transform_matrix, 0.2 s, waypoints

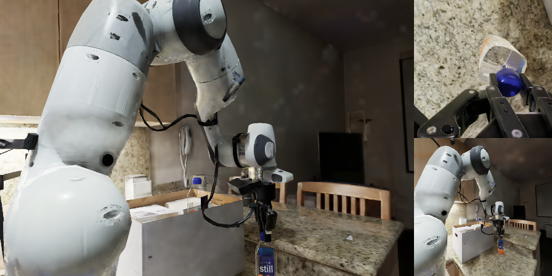R 573 74 171, 0 0 -100, 60 80 -1, 30. Camera -91 -343 460, 71 70 3, 70 -71 -4
matrix: -0.797 0.603 -0.004 0.573 0.603 0.797 -0.005 0.074 0.000 -0.006 -1.000 0.171; gripper: 0.030

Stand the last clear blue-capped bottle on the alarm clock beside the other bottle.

matrix: -0.797 0.604 -0.004 0.573 0.604 0.797 -0.003 0.075 0.002 -0.005 -1.000 0.186; gripper: 0.000
